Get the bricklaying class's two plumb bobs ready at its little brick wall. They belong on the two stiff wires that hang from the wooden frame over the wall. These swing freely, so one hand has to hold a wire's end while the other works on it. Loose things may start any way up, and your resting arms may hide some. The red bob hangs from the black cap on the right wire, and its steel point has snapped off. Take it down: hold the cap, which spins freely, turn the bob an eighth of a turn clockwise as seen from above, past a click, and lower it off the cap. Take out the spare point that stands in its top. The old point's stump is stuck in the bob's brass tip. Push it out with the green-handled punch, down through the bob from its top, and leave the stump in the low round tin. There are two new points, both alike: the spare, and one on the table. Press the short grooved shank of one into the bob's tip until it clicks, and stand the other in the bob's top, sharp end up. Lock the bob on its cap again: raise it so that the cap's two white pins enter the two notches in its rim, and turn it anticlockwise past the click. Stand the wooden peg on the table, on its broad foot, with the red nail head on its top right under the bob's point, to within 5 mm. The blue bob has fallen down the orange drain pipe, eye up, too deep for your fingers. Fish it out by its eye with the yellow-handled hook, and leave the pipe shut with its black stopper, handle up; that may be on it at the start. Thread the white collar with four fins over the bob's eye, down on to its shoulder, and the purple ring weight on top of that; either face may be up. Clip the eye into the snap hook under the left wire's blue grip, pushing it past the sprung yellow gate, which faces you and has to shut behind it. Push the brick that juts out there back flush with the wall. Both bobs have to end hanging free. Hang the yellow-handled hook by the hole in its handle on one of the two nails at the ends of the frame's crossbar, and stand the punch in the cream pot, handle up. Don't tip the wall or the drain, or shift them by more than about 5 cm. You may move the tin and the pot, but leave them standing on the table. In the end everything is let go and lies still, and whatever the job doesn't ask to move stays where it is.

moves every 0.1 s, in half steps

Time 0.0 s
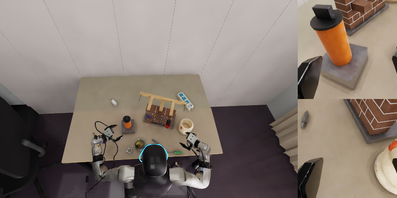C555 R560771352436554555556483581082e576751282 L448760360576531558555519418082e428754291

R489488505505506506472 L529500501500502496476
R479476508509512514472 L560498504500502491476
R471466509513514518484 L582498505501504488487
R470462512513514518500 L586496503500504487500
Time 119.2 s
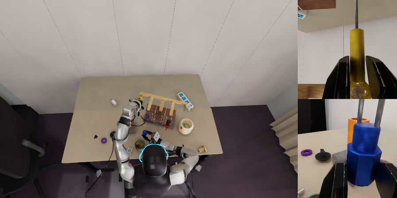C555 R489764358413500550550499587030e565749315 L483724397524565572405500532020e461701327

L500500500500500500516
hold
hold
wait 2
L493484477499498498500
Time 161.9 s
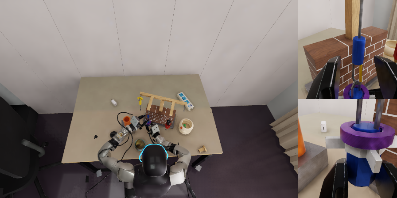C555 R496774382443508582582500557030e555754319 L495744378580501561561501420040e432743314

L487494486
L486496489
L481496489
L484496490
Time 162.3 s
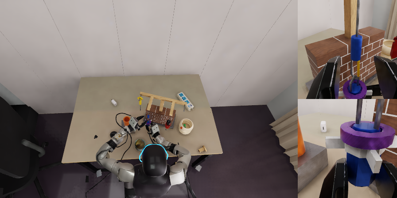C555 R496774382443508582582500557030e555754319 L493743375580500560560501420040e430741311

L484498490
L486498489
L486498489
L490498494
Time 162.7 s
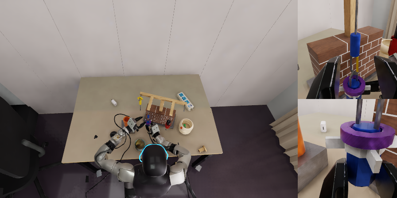C555 R496774382443508582582500557030e555754319 L490742374580500560560501420040e428741309

L495498498
L496500500
L496502500
L496502500
L496502502
hold
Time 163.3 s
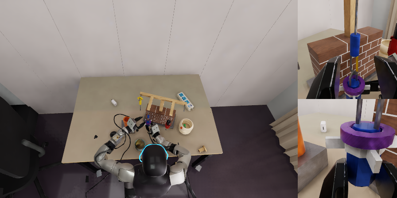C555 R496774382443508582582500557030e555754319 L490742373580500560560500420040e428740309

hold
R500500500500500500521
R500500500500500500521
R500500500500500500517
hold
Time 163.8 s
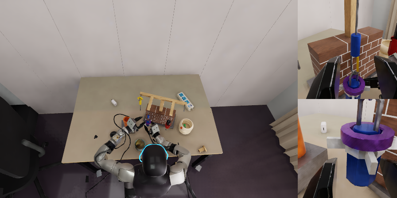C555 R496774382443508582582500557049e555754319 L490742373580500560560500420040e428740309

hold
hold
hold
R514502482 L475512485495498509540
R527502465 L452524470491496518540
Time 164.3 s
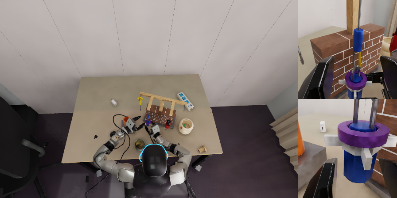C555 R497774381443508582582500557049e556754318 L488743373579502561561501421054e427740308

R529500450 L442528459490496520526
R528496447498494492500 L447524459489500519508
R533496449497492484500 L444522463489500519500
R536502450492490479500 L444522467489500519500
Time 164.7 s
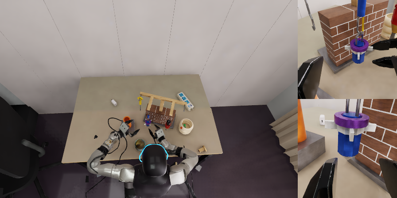C555 R506774373443513581581494558049e566750313 L475750365575521562563503422080e423729297

R535506452490488478500 L441526471486500518500
R536508456489488477500 L438528477485502516500
R537510458489490477500 L431532482485500519500
R537508462489490477500 L428540488483500519500
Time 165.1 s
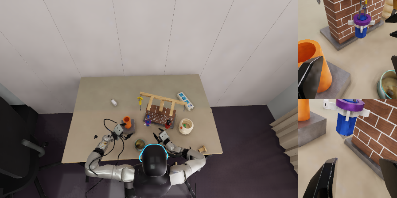C555 R513774366442524577577485563049e573742309 L465754361574533559562504421080e423723293

R541508465488488475500 L426548489481500520500
R543508468488490475500 L423554493479500521500
R543512470488490475500 L423558497477498522500
R543512470488490475500 L426560502477496522500
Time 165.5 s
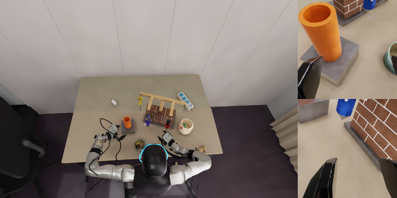C555 R521775361442538572569477568049e578733304 L454761360570547554560502420080e423723293

R547512473488490475500 L427562504477496522500
R548512475488490475500 L427566504477494522500
R549514477488492475500 L427570504476494525500
R549514477488492475500 L429570505478492524500
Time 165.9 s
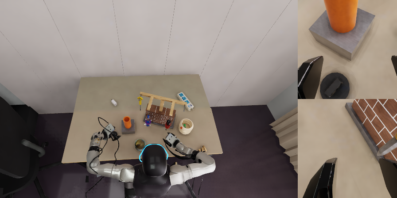C555 R531776357445552565560470574049e580725299 L442772362562562548561501421080e423730298

R550514478488492475500 L429572505479490526500
R550514480489490472500 L428574503479490526500
R551514482489492472500 L431572504479490526500
R562516481486490467500 L451550499485492519500
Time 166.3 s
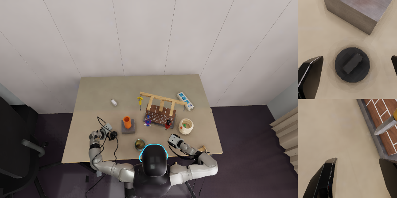C555 R539777353451565558549465580049e580720295 L432783365551574544565501424080e425735304

R572516479486490462500 L470526492492496511500
R579516480485490459500 L488510493495500504500
R580516481485490459500 L495508494
R579514484485490459500 L496508495
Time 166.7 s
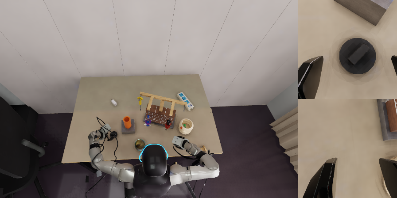C555 R550779349463579548534463587049e580717292 L429784364549576543565501424080e425736305

R580512486486490458500 L498506496
R578510487486488458500 L498506496
R578510487486488458500
R578508487488490457500
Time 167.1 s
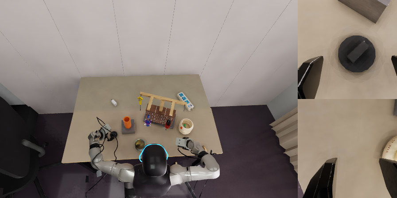C555 R562781347480590538516464592049e580715291 L429785363548577542565501424080e425736305

R576506488488490457500
R574504487488490457500
R573504489488490457500
R570504488488490457500
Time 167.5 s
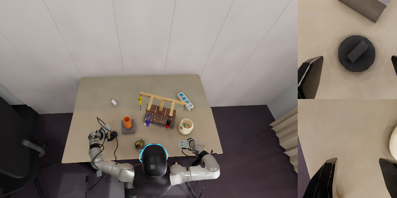C555 R573782344500595531499469595049e580715291 L429785363548577542565501424080e425736305

R568502489488490457500
R565502487488490457500
R562502486486490458500
R560504482486490458500
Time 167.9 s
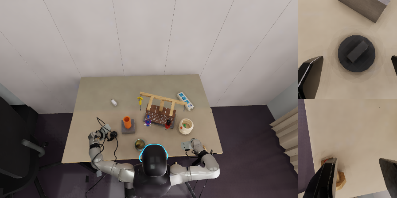C555 R582782343521594525484478596049e580716291 L429785363548577542565501424080e425736305

R555506480485490460500
R541504485491494471500
R536504487491494473500
R535504485490494474500
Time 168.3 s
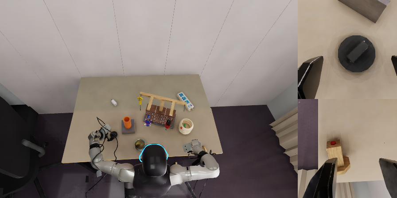C555 R588782341536590522474487596049e580717292 L429785363548577542565501424080e425736305

R534504484490494474500
R527502487493498481500
R523502487495498485500
R523504487494498483500
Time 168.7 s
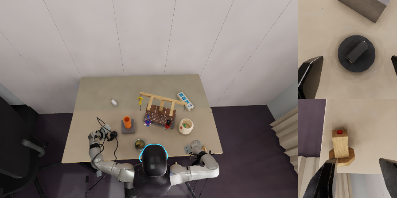C555 R592782340545587521469493595049e580717293 L429785363548577542565501424080e425736305

R524504486491498482500
R527502487492498479500
R524502486494498483500
R519502489495500489500
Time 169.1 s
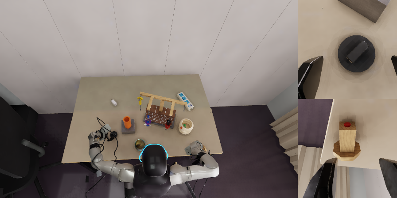C555 R594782339553583521466498594049e580718293 L429785363548577542565501424080e425736305

R513504489496502495500
R511504490
R510504493
R510504493
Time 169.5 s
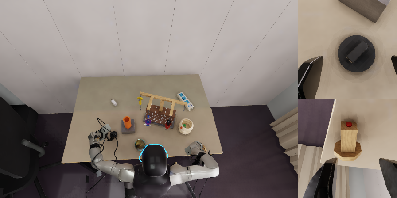C555 R594782339553582520465499594049e580718293 L429785363548577542565501424080e425736305

R509504491
R505504493
R505502496
R504500498
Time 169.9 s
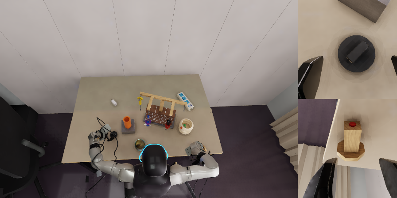C555 R595783338554582519466500594049e580718293 L429785363548577542565501424080e426736305

hold
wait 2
R504516500 L506518504
R509530500 L512536507
R512540501501498497500 L513550509
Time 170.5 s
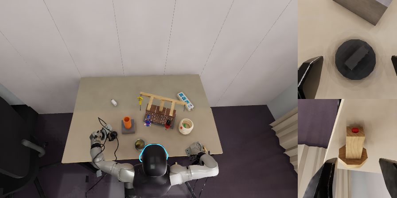C555 R596786337554582518466501594049e580720294 L432789365550576542564500423080e426738306

R513540500 L508552507
R513540500 L502540504
R513538500 L498526501
R510524502 L495512498499500503460
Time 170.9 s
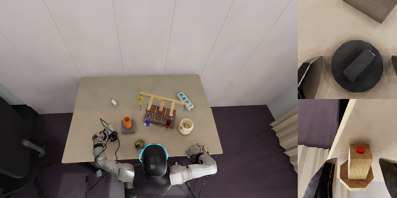C555 R597793337554582519466501594049e580724297 L433794366549576542565501424080e428742308

R505508502 L496506497499500503460
L496504497499500503460
L499502498500500500460
L496502497498500501460
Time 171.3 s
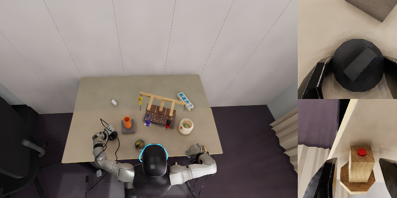C555 R598794337554582519466501594049e580725297 L433795366549576542564501424056e428742308

L496502497498500501460
R500504500 L501472497
R503510501 L504442500500502500490
R503510501 L510438502
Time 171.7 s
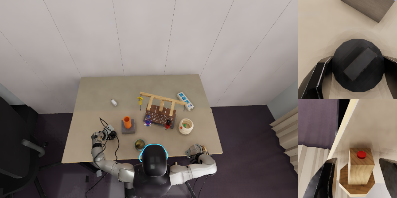C555 R598795338554582519466501594049e580725297 L432791365548578541564501423056e427739307

R504506498500500500460 L512462506
R502502499500500500460 L507482505
R501502497500500500464 L503490505
R501500497500500500479 L500490504
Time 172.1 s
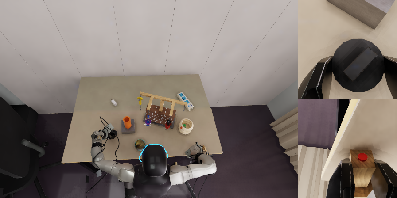C555 R598796338554582520465500594022e580726297 L433787365548577541564501423056e426737306

R501500497500500500479 L502490504
R501500497498500501479 L502490504
R496470500499502507490 L517454503504506498490
R488440503500504513490 L532418502505510497490
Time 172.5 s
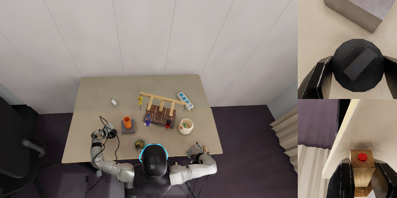C555 R599792337554582519466501594022e580724296 L434782366549577542563502422056e426735305

R477448511502508523490 L544408494504512498490
R463476516503508530490 L547422486500510500490
R465492515503508530490 L541432485498508501490
R472490516505510529490 L542434491
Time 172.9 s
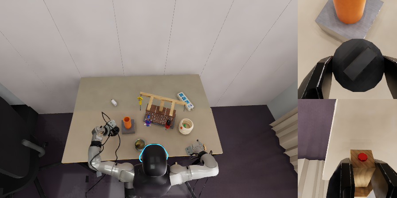C555 R595788338543589517470496595022e580719294 L440769364551576540558503419056e424727302

R471490518506512530490 L545434496498504501490
R471490518508510530490 L544438499496504502490
R469488519508510530490 L545448514496504500490
R469488519508510530490 L546458531496504500490
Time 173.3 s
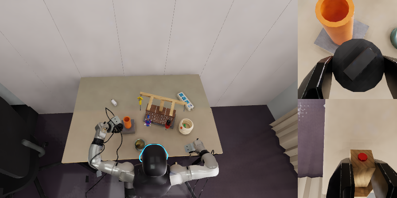C555 R589787340527595516479489597022e580718294 L450755366553576538555503416056e426723305

R468488522508510530490 L545466538496504500490
R464486522508512534490 L536486543495504503490
R458486524507514539490 L532506549494504501490
R451486528509516542490 L516512534
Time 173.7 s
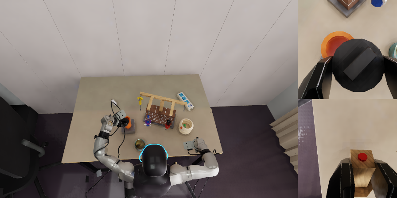C555 R585786342511598517487485598022e580718294 L458752373556576534551501414056e430723315

R447486528510516544490 L501508515
R443486530511514546490 L495502504
R443486530511514546490
R443486530511514546490
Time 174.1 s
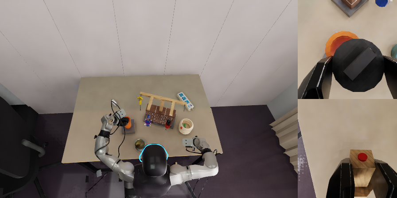C555 R576785345486597520504480598022e580719295 L458753375555576534553500415056e432724316

R443486530511516546490 L505500502
R443486530511516546490
R443486530511516546490
R442486532513514545490
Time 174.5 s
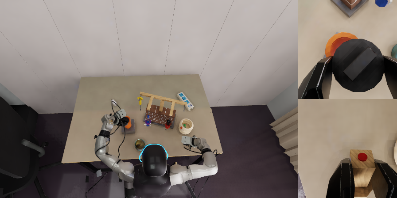C555 R567785348465590526518479596022e580721296 L458753375555577534552500415056e432724317

R441484535513514545490
R442484537513516545490
R444482536511516546490
R445482538511516546490
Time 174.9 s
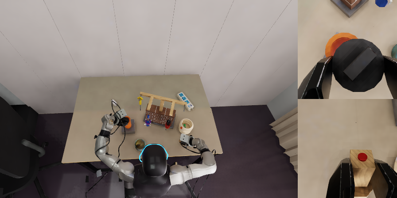C555 R557785352446577533532482593022e580725298 L458753375555577534552500415056e432724317

R446482539513516545490e499538507
R449482542513516545490e499542507
R449474547515516544490
R452470552516516543490
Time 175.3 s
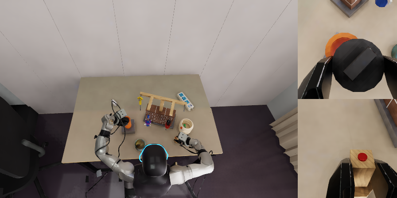C555 R548786357432560541544489589022e579732300 L458753375555577534552500415056e432724317

R454476547513516545490
R459480544512516543490
R466480541511514537490
R475480536509512529490
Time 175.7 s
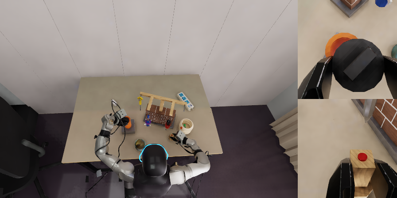C555 R541785362424543548552497585022e577740302 L458753375555577534552500415056e432724317

R484482528508508521490
R490488520506506513490
R491494518506504508490
R488496517505502506490
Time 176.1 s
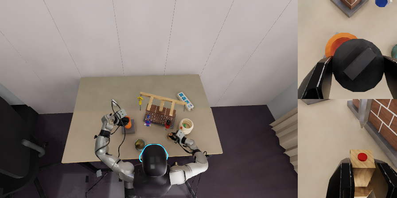C555 R539786364423538551555499584022e576743303 L458753375555577534552500415056e432724317

R490498516505502506490
R490498516504502505490
R490498516504502505490
R491494513504500505490
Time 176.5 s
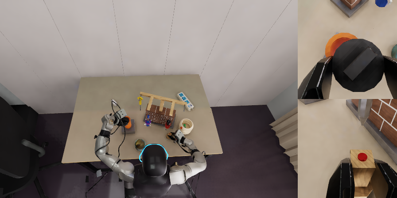C555 R538789366423537552556500583022e574745304 L458753375555577534552500415056e432724317

R494490512506500504490
R495484509506500504490
R494484510506500504490
R493484508
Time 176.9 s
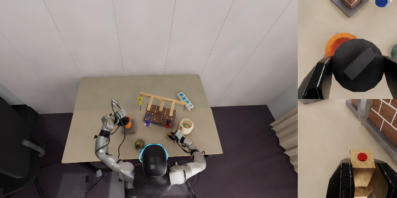C555 R538789366423536552556499583022e574746305 L458753375555577534552500415056e432724317

R495486509
R495486509
R496490506
R499494503
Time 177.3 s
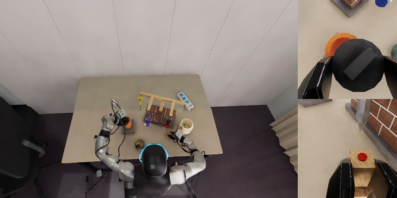C555 R537787367422535552555498583022e574746305 L458753375555577534552500415056e432724317

hold
hold
hold
hold
R487502511 L503504512
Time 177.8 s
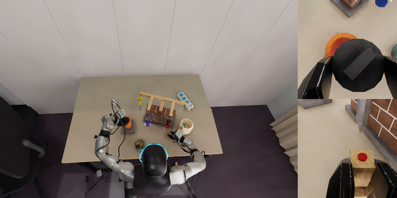C555 R537787367422534553556498583022e574746305 L458753376555577533552500414056e432724317

R474504519 L507508523
R478506515 L503508521
R483512510 L498508519
R481512511 L500506518
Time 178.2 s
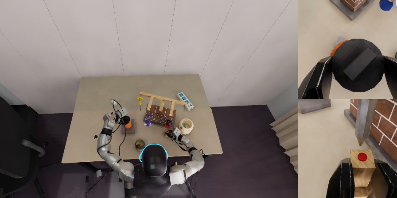C555 R533786370422533553556498583022e572747307 L460754379555576533552500414056e435725320

R479510512 L502506519
R486510507497498499490 L499504512
R494512501 L496508506
R497512499 L496510502
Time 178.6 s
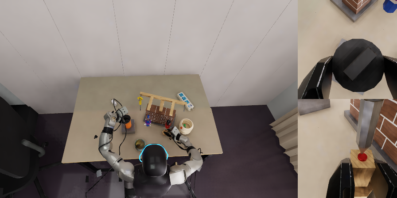C555 R530787372422533553556499583022e570748309 L460755381555576534552500414056e436725322

R499510498 L498512501
R499510498 L498514501
R499510498 L498516501
R498508496 L500518500
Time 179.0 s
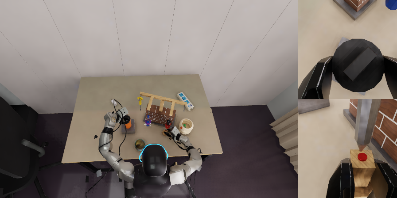C555 R531788372422533553556499583022e570749309 L460757381554577534552501414056e436726322

R498506496 L500512500
R498506496 L500506500
R498506496
R498506496
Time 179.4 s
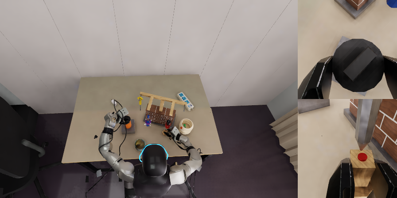C555 R530788372422533553556499583022e570749310 L460758381554577534552501414056e436727322

R498504496
hold
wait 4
R501500497
R501500497500502500523 L497502499500500500526
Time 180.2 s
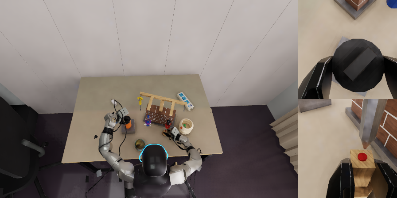C555 R530789371421533552555499583024e570749309 L460758381554577534552501414058e436727322

R501500497502502499523 L497502499500500500526
R503500501502502499518 L500500500500500500521
L501496502500500500505
L500496500
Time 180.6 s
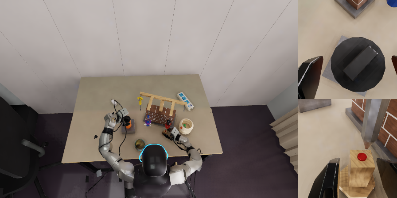C555 R530789371422533553556499583043e570749309 L460759381554577533552500415081e436727322

hold
hold
R517494490 L488480493
R527488483 L479464488
